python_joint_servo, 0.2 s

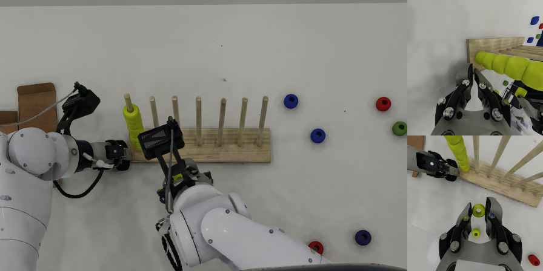R joints -45 -87 32 -81 -67 38 60, 470 61 96, 55 18 -81, 31 -95 -1, 28. L joints 30 -81 -79 -22 39 -22 -62, 544 159 18, 21 -64 -74, -7 -77 64, 0. Camera 190 40 1052, 35 -3 -94, -8 -100 0
right.servo_j([-0.789, -1.522, 0.566, -1.405, -1.169, 0.666, 1.055])
right.gripper.move(0.028)
left.servo_j([0.520, -1.420, -1.376, -0.375, 0.678, -0.390, -1.087])
left.gripper.move(0.000)

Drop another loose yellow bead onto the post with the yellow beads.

right.servo_j([-0.697, -1.629, 0.584, -1.341, -1.221, 0.671, 1.148])
right.gripper.move(0.016)
